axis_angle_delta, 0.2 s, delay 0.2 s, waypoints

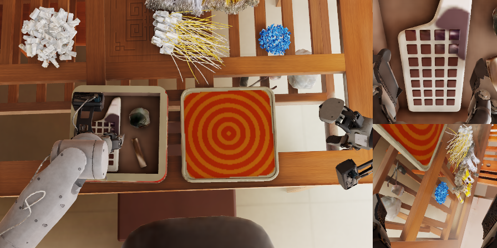R 401 -307 139, 33 81 -48, 43 33 84, 118. L 398 203 32, 34 -1 -94, -3 -100 0, 88. Camera 188 2 1223, 20 0 -98, -2 -100 0

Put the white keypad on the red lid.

right position: -0.1 -0.1 0.0; rotation: -0.63 0.37 -0.68 0.1
left position: -0.2 0.0 -1.5; rotation: 0.08 0.86 0.50 0.4; gripper: 8.2
